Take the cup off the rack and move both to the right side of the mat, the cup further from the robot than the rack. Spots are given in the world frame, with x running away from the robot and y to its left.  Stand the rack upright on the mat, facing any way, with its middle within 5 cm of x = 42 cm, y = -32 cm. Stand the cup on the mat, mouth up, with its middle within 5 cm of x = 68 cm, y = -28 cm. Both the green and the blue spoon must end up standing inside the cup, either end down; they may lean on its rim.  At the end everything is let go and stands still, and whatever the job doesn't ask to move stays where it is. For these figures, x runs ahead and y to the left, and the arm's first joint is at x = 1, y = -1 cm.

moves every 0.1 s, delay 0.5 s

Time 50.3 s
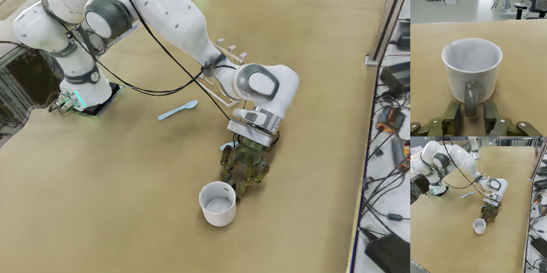C548 R494683355450557434419495558042e435579440

R509494489494497498500
R508494490494497498500
R508494490494497498500
R508494490494497498500
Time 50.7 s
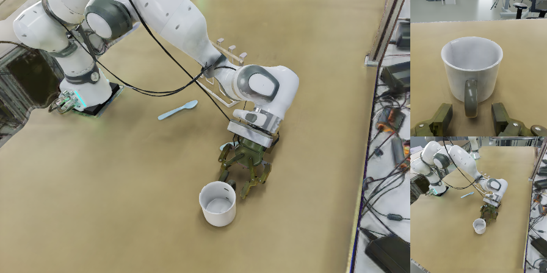C548 R495683354450557434419496558054e435580440

R508494490494497498500
R508494490494497498500
R507495491495497499500
R505497494496498500500
R503498497
R503499498
R502499499
R502499498
R502499498
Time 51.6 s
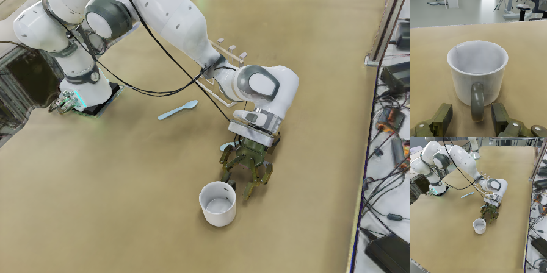C548 R496682352452555431418499557054e436580440

R502499498
R502499498
R501499498
R501499498
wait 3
R504491508
R506483517
R508473531502498500500
R506463542504497500500
R501456556509493501483
R493453566513490501483
